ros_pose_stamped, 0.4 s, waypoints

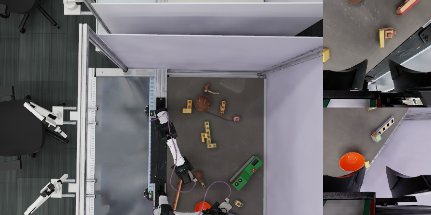R 386 -400 188, 46 -29 -84, 58 -62 53, 68. L 138 -64 102, 7 -19 -98, -78 -63 6, 67. Camera 56 289 2009, -3 2 -100, 100 1 -3
right_pose: {position: {x: 0.3860, y: -0.3998, z: 0.1878}, orientation: {x: 0.886, y: 0.370, z: 0.162, w: 0.229}}
right_gripper: {position: 0.0677}
left_pose: {position: {x: 0.1385, y: -0.0638, z: 0.1018}, orientation: {x: 0.899, y: -0.426, z: 0.074, w: 0.069}}
left_gripper: {position: 0.0669}

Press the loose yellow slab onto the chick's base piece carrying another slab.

right_pose: {position: {x: 0.3570, y: -0.4322, z: 0.1321}, orientation: {x: 0.914, y: 0.384, z: 0.065, w: 0.117}}
left_pose: {position: {x: 0.1245, y: -0.0825, z: 0.0638}, orientation: {x: 0.912, y: -0.390, z: 0.114, w: 0.050}}
left_gripper: {position: 0.0676}
